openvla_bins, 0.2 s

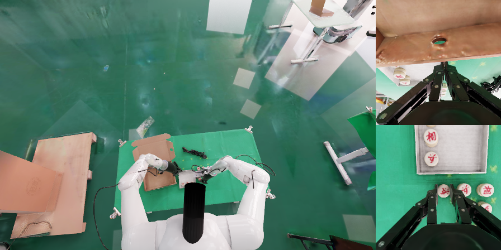R 95 427 1380, -32 48 81, -9 -87 48, 24. L -57 370 1413, 46 38 80, -9 -88 47, 2. Camera 1442, -2 -48 -88

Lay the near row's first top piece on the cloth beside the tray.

128 130 131 128 128 128 51 128 128 128 128 128 128 0
